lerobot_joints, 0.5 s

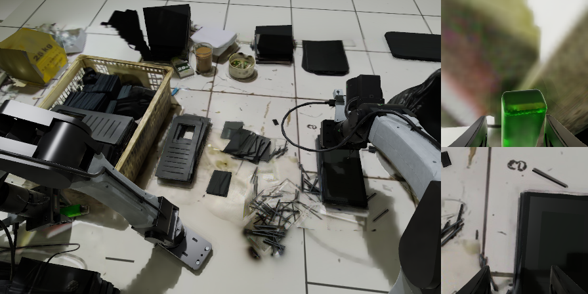R joints 30 110 86 -39 0 0, 409 7 120, 41 24 -88, 51 -86 0, 46. L joints 119 112 70 -60 12 -18, -107 500 18, 29 -9 -95, 65 75 13, 43. Camera -122 6 717, 48 32 -82, 55 -84 0
{"right_j1.pos": 29.9, "right_j2.pos": 109.5, "right_j3.pos": 86.5, "right_j4.pos": -38.5, "right_j5.pos": -0.2, "right_j6.pos": -0.4, "right_grip.pos": 47, "left_j1.pos": 118.6, "left_j2.pos": 111.9, "left_j3.pos": 69.5, "left_j4.pos": -60.3, "left_j5.pos": 12.2, "left_j6.pos": -18.0, "left_grip.pos": 44}

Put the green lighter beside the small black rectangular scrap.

{"right_j1.pos": 29.9, "right_j2.pos": 109.5, "right_j3.pos": 86.5, "right_j4.pos": -38.5, "right_j5.pos": -0.2, "right_j6.pos": -0.4, "right_grip.pos": 47, "left_j1.pos": 118.3, "left_j2.pos": 112.2, "left_j3.pos": 69.5, "left_j4.pos": -60.1, "left_j5.pos": 12.2, "left_j6.pos": -18.1, "left_grip.pos": 35}
